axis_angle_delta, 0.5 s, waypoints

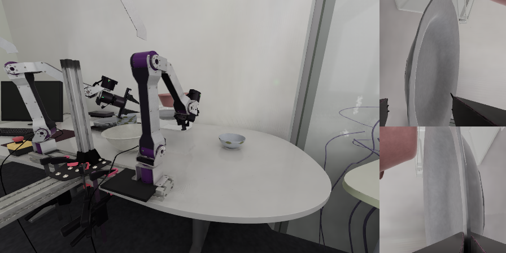R 380 -201 177, 62 73 -27, -18 -21 -96, 3. L 320 -2 218, 77 -50 -39, 33 -22 92, 39. Camera -372 -583 348, 90 36 -27, 37 -93 0

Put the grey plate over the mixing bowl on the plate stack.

right position: -0.2 0.1 -0.2; rotation: 0.40 0.80 0.45 0.9; gripper: 0.0
left position: -0.1 -2.1 -0.2; rotation: -0.35 -0.63 -0.69 2.2; gripper: 4.0
